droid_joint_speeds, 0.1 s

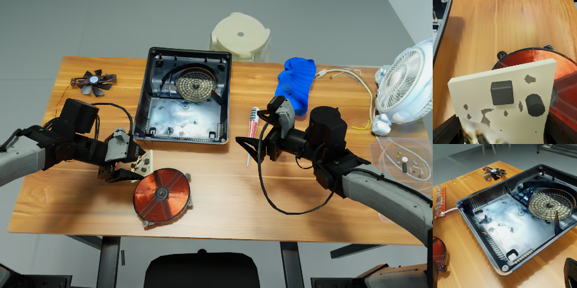R joints 25 90 47 21 -32 -4, 365 -135 179, 50 81 -32, 82 -56 -13, 98. L joints -24 97 59 -24 45 55, 291 139 107, 1 -78 -62, -100 1 -2, 62. Camera -1 -29 818, 45 -3 -89, 1 -100 4

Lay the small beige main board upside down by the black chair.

[0.22, 0.10, -0.29, 0.67, -0.16, 0.04, 0.00, -0.22, 0.24, -0.18, 1.13, 0.22, -0.75, 0.78]
